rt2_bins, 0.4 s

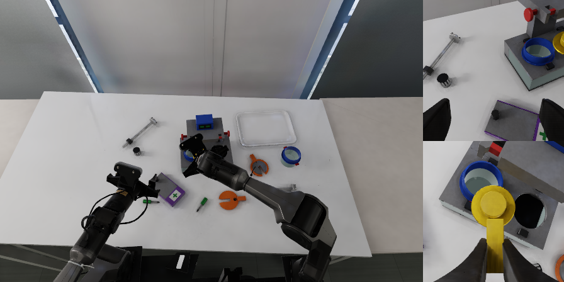R 320 43 186, 53 10 -84, 52 -82 22, 14. L 248 240 205, 84 -16 -52, -25 -96 -11, 80. Camera -107 9 960, 55 1 -84, 4 -100 1

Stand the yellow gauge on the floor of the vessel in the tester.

0 145 142 124 128 127 129 255 128 128 128 128 128 128 48
